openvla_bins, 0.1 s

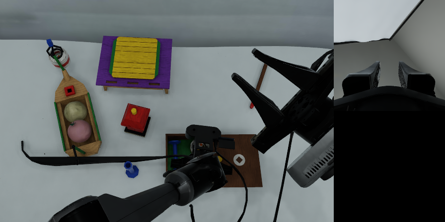R 101 -49 346, -80 -59 -7, -58 75 34, 30. L 84 139 761, 3 11 99, -99 -11 4, 10. Camera 791, 0 -36 -93

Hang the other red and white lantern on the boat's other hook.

128 128 128 128 128 128 77 129 123 115 128 128 129 0
